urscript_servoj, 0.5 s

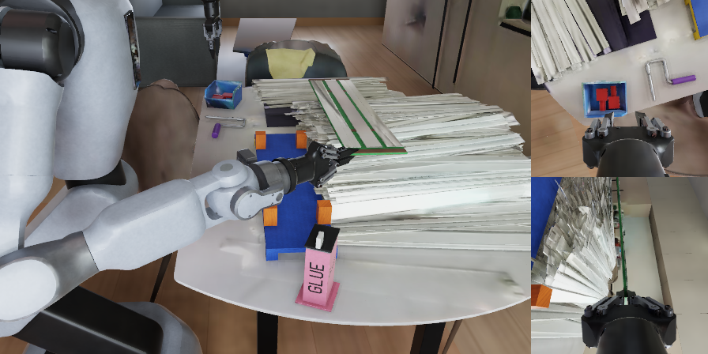R joints 115 -62 -167 114 -62 5 -13, 547 -77 188, 86 51 0, 1 -2 100, 7. L joints 73 48 24 -84 -88 15 52, 244 680 199, 4 -1 -100, -28 -96 0, 43. Camera 300 -928 604, 7 87 -48, 100 -7 1
servoj([2.0041, -1.0863, -2.9062, 1.9978, -1.0808, 0.0812, -0.2304]) # right
rq_move(236) # right
servoj([1.2691, 0.8436, 0.4239, -1.4578, -1.5368, 0.2550, 0.9072]) # left
rq_move(134) # left

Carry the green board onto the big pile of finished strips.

servoj([2.1513, -1.3142, -2.8880, 1.8250, -1.2218, 0.2018, -0.2951]) # right
rq_move(255) # right
rq_move(136) # left
